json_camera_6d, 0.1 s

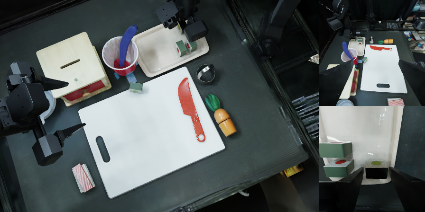R 74 -258 914, 1 25 97, -43 -87 23, 49. L -173 -1 572, 71 -20 67, 43 88 -20, 86. Camera 870, 0 -22 -98
{"right": {"position": [0.074, -0.258, 0.914], "rotation": [-0.901, 0.422, -0.102, -0.434, -0.872, 0.227], "gripper": 0.049}, "left": {"position": [-0.173, -0.001, 0.572], "rotation": [0.555, -0.426, -0.714, 0.426, 0.883, -0.196], "gripper": 0.086}}

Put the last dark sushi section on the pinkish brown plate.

{"right": {"position": [0.074, -0.260, 0.903], "rotation": [-0.903, 0.417, -0.103, -0.430, -0.874, 0.225], "gripper": 0.050}, "left": {"position": [-0.173, -0.001, 0.571], "rotation": [0.555, -0.426, -0.714, 0.426, 0.883, -0.196], "gripper": 0.086}}
